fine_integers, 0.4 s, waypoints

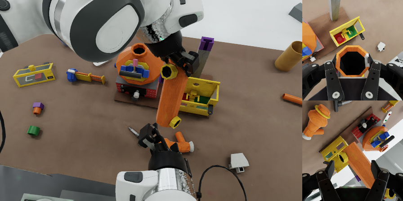R 289 -5 284, 73 12 -68, 37 76 53, 75. L 460 -17 346, 16 -38 -91, -51 -82 25, 59. Camera 140 4 763, 45 8 -89, 19 -98 1
28903,-510,28371,7502,22446,4827,7493,46049,-1670,34645,26912,-7081,3602,5903

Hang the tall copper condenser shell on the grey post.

29233,-2488,32236,12369,21743,6389,7523,50455,-6027,38421,24137,-11706,4262,1904
